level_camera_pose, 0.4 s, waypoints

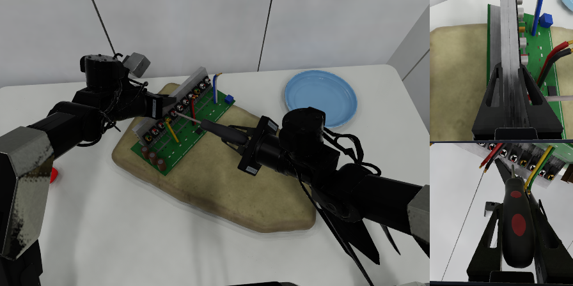R 30 493 288, -71 40 58, -43 41 -80, 26. L -106 540 414, 67 52 53, 74 -35 -58, 16. Camera 646, 0 88 48, 100 0 0
R508623322429540558457541420026 L473635353567552553574465442016

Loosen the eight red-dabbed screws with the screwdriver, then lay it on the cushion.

R507624322429541557453532418000 L473636353566554552574465442000
